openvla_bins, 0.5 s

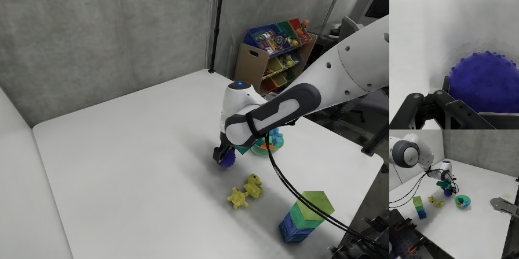R 130 122 798, -2 76 65, -73 44 -53, 78. Camera 655, 4 -75 -67

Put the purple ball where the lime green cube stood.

128 129 128 129 127 127 110
